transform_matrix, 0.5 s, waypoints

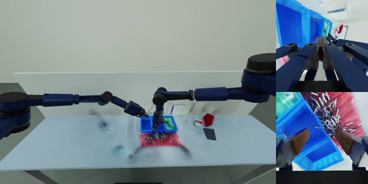R 480 -143 68, 0 -1 -100, -83 56 -1, 57. L 518 -65 160, 12 -77 -63, 10 -62 78, 0. Base. Camera 18 1 696, 84 0 -54, 0 -100 0
right matrix: -0.560 -0.829 -0.002 0.480 -0.829 0.560 -0.014 -0.143 0.012 -0.006 -1.000 0.068; gripper: 0.057
left matrix: 0.988 0.102 0.118 0.518 0.156 -0.622 -0.767 -0.065 -0.005 0.776 -0.630 0.160; gripper: 0.000
base: 0.000 0.000 0.000

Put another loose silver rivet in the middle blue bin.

right matrix: -0.928 -0.372 -0.005 0.434 -0.372 0.928 -0.027 -0.129 0.015 -0.023 -1.000 0.062; gripper: 0.056
left matrix: 0.988 0.102 0.116 0.518 0.155 -0.622 -0.767 -0.065 -0.006 0.776 -0.631 0.160
